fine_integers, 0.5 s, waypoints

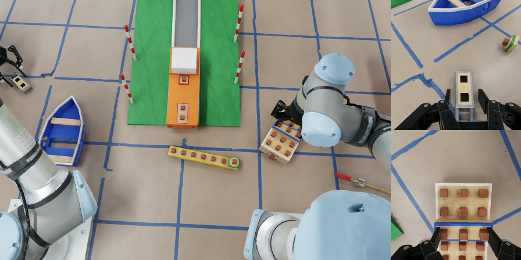R 365 -325 67, -3 2 -100, -50 -86 0, 78. L 521 586 27, -38 -47 -80, -77 63 0, 51. Camera -4 -44 900, 39 1 -92, 5 -100 1
36536,-32499,6700,-30215,8162,502,7758,52112,58593,2706,10852,-22879,3640,5147

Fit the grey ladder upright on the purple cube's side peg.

36337,-32492,6512,-30222,8182,623,3791,51882,58236,2186,10863,-22878,3643,5156
